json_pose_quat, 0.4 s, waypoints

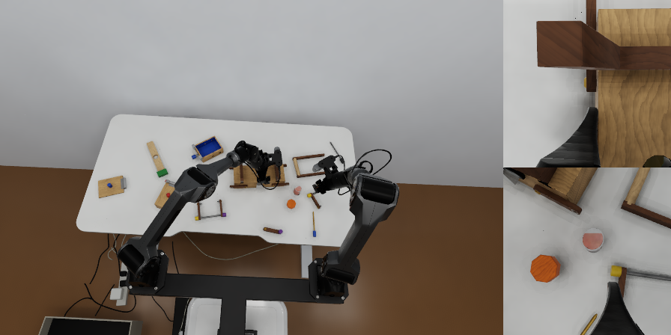R 352 -303 144, 29 31 -91, 58 -81 -9, 49. L 430 -91 58, 3 -32 -95, -99 -11 1, 84. Camera -146 -27 1200, 47 0 -89, 5 -100 2
{"right": {"position": [0.352, -0.303, 0.144], "rotation": [0.109, -0.933, -0.289, -0.187], "gripper": 0.049}, "left": {"position": [0.430, -0.091, 0.058], "rotation": [0.110, 0.734, -0.659, 0.116], "gripper": 0.084}}

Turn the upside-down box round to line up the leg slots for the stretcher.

{"left": {"position": [0.429, -0.091, 0.057], "rotation": [0.116, 0.738, -0.655, 0.111], "gripper": 0.099}}
